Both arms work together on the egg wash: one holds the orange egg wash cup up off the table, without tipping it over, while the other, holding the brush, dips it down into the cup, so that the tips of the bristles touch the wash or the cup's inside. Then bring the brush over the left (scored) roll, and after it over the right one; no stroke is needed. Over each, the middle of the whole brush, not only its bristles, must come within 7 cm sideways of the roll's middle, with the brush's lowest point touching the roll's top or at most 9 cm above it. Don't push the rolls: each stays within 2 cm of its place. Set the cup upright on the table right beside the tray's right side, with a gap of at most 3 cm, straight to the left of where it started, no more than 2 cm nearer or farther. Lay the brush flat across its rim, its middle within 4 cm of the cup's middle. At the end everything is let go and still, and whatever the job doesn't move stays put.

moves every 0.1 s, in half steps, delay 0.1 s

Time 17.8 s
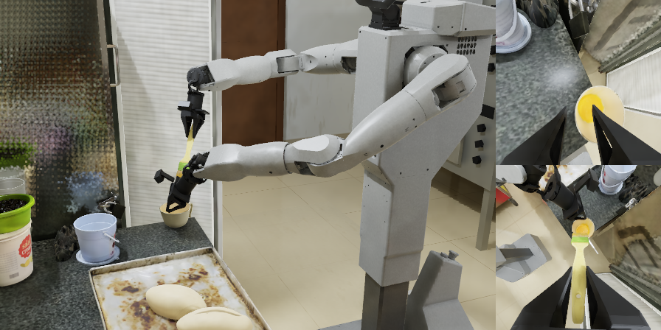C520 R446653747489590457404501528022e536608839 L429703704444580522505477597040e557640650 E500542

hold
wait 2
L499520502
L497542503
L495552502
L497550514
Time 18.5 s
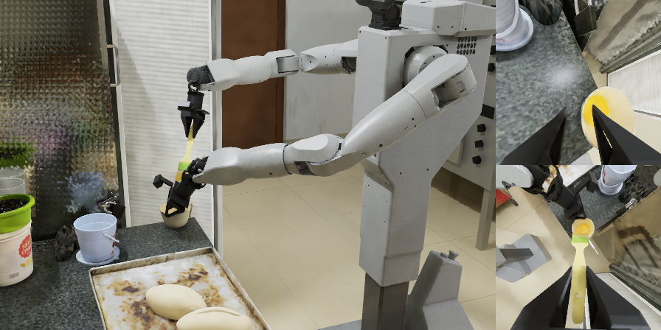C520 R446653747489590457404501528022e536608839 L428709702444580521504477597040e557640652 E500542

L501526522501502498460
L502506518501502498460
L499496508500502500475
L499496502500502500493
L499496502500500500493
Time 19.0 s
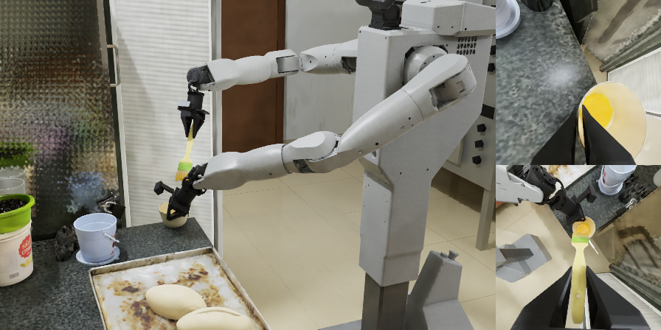C520 R446653747489590457404501528022e536608839 L428714705444580522505477597008e557640658 E500542

L497494501500500500493
L503470497
L507444492
L507430488
L506432479
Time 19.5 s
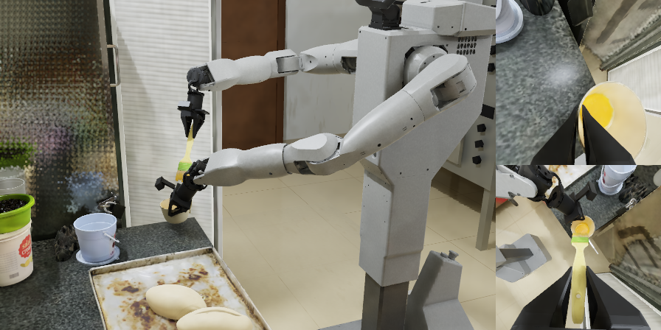C520 R446653747489590457404501528022e536608839 L430709705445581522505478597008e557640654 E500542

L505458485
L501482496
hold
L500498506
L502498507
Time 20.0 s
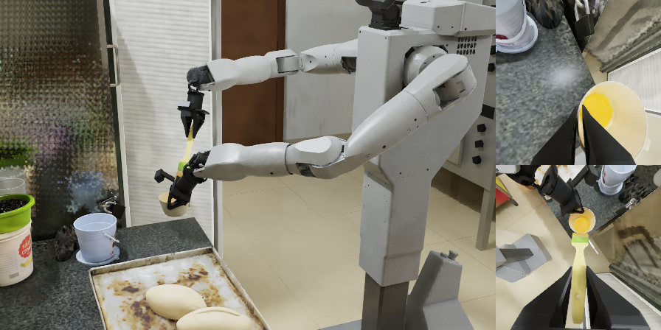C520 R446653747489590457404501528022e536608838 L430702701444581521505478597008e558640647 E500542

L501498509
L502498505
L501496504
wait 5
R492518487
R485538471498498499490
R481554457
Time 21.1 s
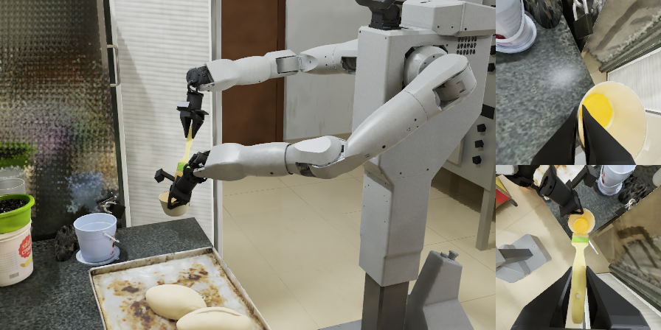C520 R444654746488589457404501528022e536609837 L430702702445581521505478597008e558640647 E500542

R484562451499496497490
R493546468
R492540469
R485538471498498499490
R485538476
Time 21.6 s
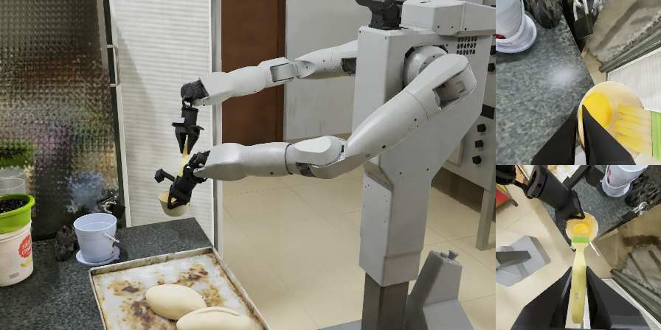C520 R441666737490589456403502526022e531615829 L430702702445580521505478597008e558640647 E500542

R492534476
R495528479e489502483
R494528483498498499490e489500483
R496522488
R492504487
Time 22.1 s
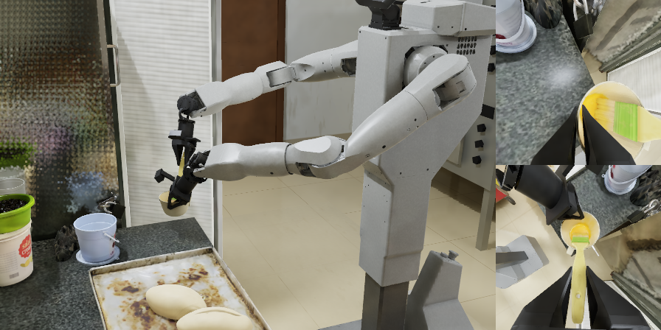C520 R439675733491589456403502524022e528618824 L430702702445580521505478597008e558640647 E500542

R495504490
R498510493
R499514496
R499516497
R498512499
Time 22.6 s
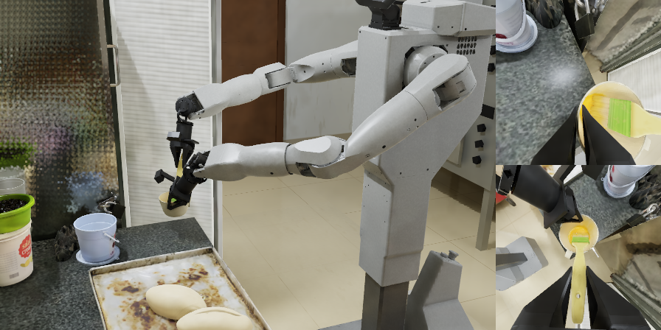C520 R437676731491589455403502524022e527619823 L430702701445581521504478597008e558640647 E500542

R500508500 L501496503
R499504502 L501496504
L499494504
L501494504
L501494504
L499496504
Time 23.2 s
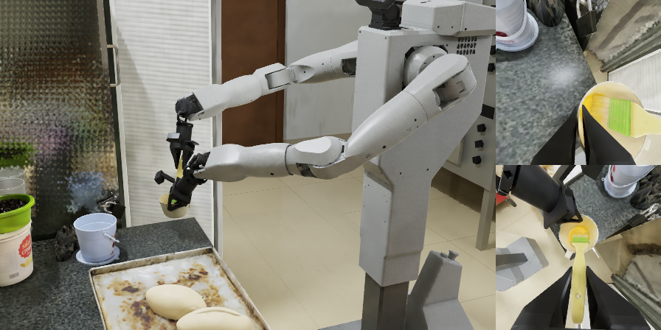C520 R437677731491589454403503524022e527619822 L430703700445581520504478598008e558640647 E500542

L499496504
L501496504
L501494504
L501494504
L499496504
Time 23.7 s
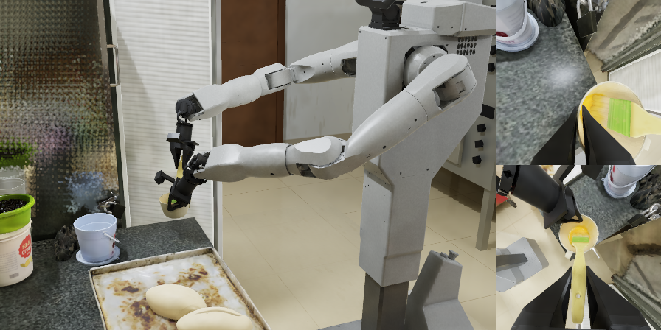C520 R437677731491588454403503524022e527619822 L430703700445581520504478598008e558640647 E500542

L499496504
L501496504
R503504499501502498490 L501496504
R506508496 L499496502
R508510495 L499496502
R510510495 L501496504
R508508496 L501496504
R505504498 L501496504
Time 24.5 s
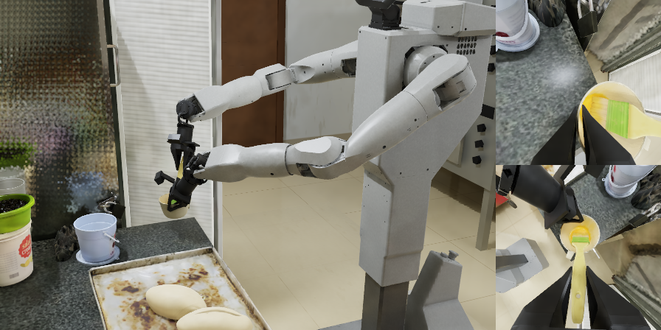C520 R438678730491588454403503525022e528620822 L430703700445581520504479598008e558640647 E500542

L501496504
L501496503
L501496503
L501496503
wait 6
R504474512
R509448527
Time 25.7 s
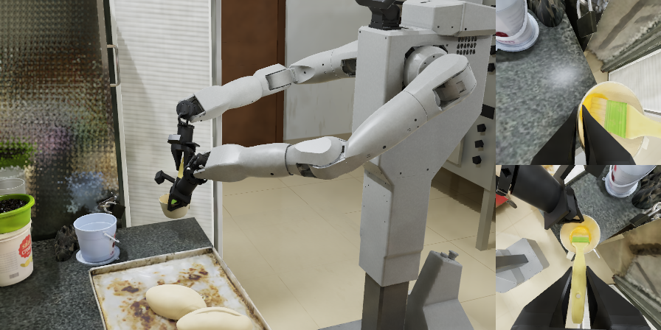C520 R439678730491588454403503525022e528620823 L430703700445581520504478598008e558640647 E500542

R508448526
R512438513 L502506465
R521422490 L505516434494496500493
R525416479495498496490 L510520427494496500493
R524416470495498496490 L513528405492494499493
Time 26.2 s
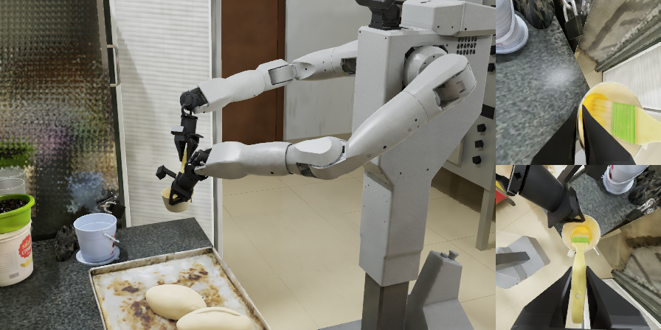C520 R441670734490590457404502527022e529616827 L431699704445579526508474596008e559640644 E500542

R529422462495498496490 L516528397494496500493e520500433
R529428460495496496490 L518528404494496498493e521498435
R522450463495496496490e490474498 L517528400492496497493
R515472469e489478496 L513518398494496500493
R511480476 L513516411
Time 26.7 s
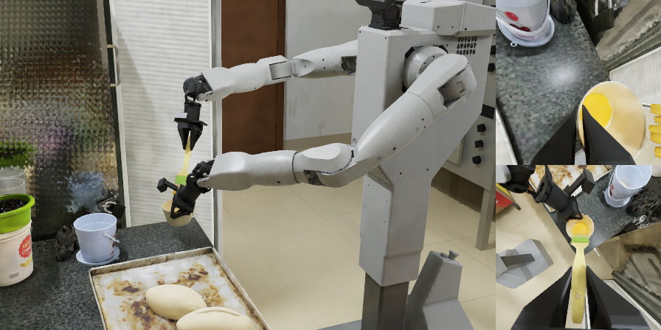C520 R445658727490589456404503527022e528612827 L435704686445580524506475597008e563641632 E500542

R510476472 L516524410494496500493
R513482469 L518530402494496500493
R513484471 L518528415494496498493
R514484467495498496490 L516538414494496498493
R514484467e488482491 L517548419494498498493
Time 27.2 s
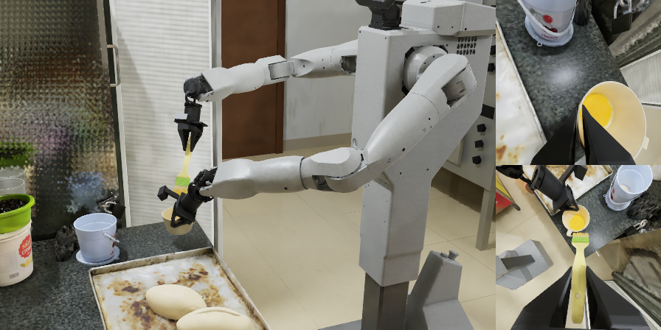C520 R446657722490590457404502527022e526612824 L437705671443579524507475597008e567641622 E500542

R516482461495496496490e486478491 L515556435494496498493
R518480462497496497490 L511558451492496497493
R509466458 L509540469494496498527
R513474458494496498490 L505522481494498498527
R517482459497496497490 L504512482496498501522
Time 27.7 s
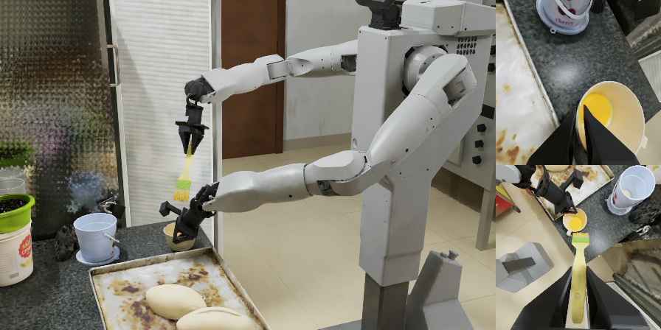C520 R448657715489589456404502527022e523610821 L439714663444580524506476597021e570642619 E500542

R516484461e483470488 L502508482
R514478461495498496490 L508484473494496498500
R507464458494498500490 L512456468492496497500
R511472464494498498490 L513432469
R515480469497496497490 L513428454
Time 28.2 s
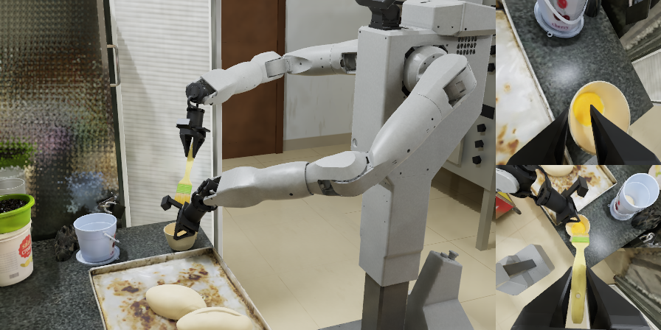C520 R450658707489589456404502527022e520607818 L440708665444579523506476597034e571642617 E500542

R512480472497496497490 L518436451
R516486461492498497490 L534460442495494502500
R519482447488500498490 L548482432493492502500
R524484441488500498490e489492483 L555496424493490502500e554492432
R533496431488498498490e487492478 L560508422491490501506e556492433
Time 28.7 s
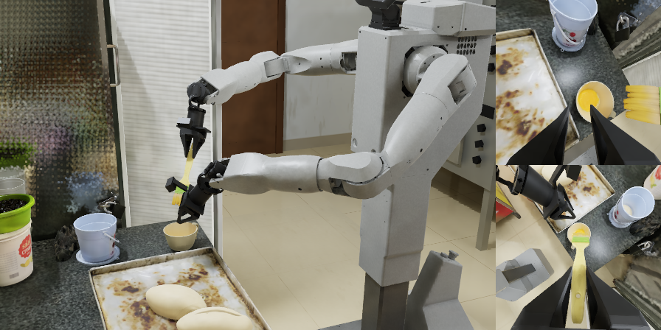C520 R450656699487588454404501528022e518606814 L445692657441578521505477597034e578638605 E500542

R532496424485498499490 L559506419491490501506
R526474411480500501490 L556502422493490502500
R526486441486498497490 L537504445496492501500
R529492443488498498490e488488481 L539508446494492500500
R530498434488500498490e485488476 L545504440493490502500
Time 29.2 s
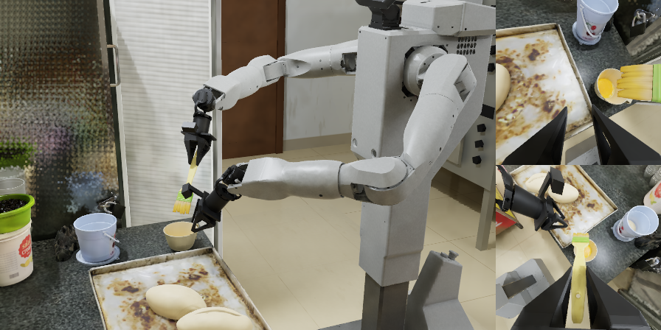C520 R455657683484583447405501530022e515609808 L457692642439578514499482598039e590637592 E500542

R530492424485500501490 L557500438493490502500
R519468435485496501490 L540508442494492500500
R526480439486496497490 L541508440494492500506
R528492434486500497490e487494470 L547502436493490502506
R531496422483500500490e486498463 L556500433493490502500
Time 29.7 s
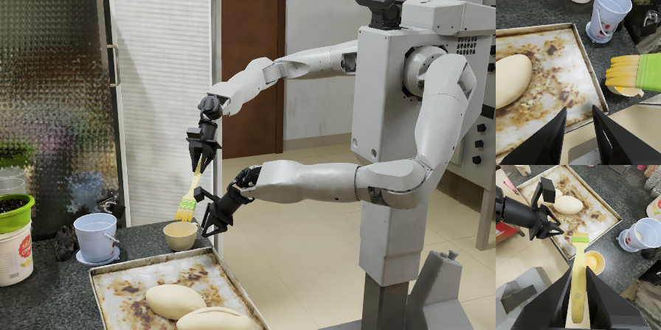C520 R459658670480578441405501532022e513611801 L466691633436576508494485599042e599637585 E500542

R529494443490496498490 L540508442494492500500
R518474438487498500490 L541506440494492500500
R518476432485500501490 L547502436493490502500
R527486420483500500490e492508459 L558500434493490502500
R529496443489498496490e492498469 L542506443494492500500
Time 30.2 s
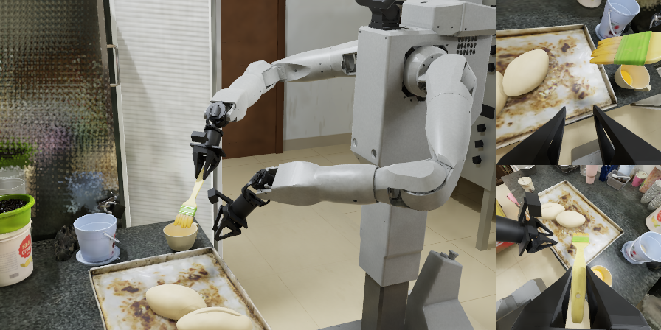C520 R462658656476572435406500534022e511613794 L475689624434575503490487599044e610635578 E500542

R529498444491498497490 L541506440494492500505
R519484435485500501490 L547500436493492502505
R520484422482502502490 L557498431493490502500e566490475
R523488442488498498490 L545506442494492500500e550496484
R530492441489496496490 L545510442494492500500
